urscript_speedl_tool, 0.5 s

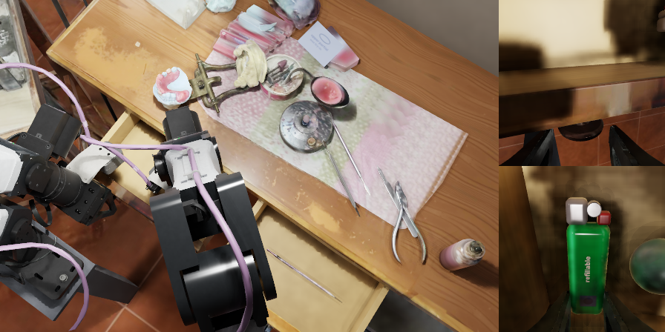R -88 955 198, -6 99 -13, 58 14 80, 22. L -255 937 213, 34 94 -4, 78 -31 -54, 39. Camera 887, 0 96 29, 100 0 0

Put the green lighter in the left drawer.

speedl(in_tool([0.001, 0.000, -0.001, 0.00, 0.00, 0.00]), a=5) # right
rq_move(255) # right
speedl(in_tool([0.000, 0.000, 0.000, 0.00, 0.00, 0.00]), a=5) # left
rq_move(147) # left
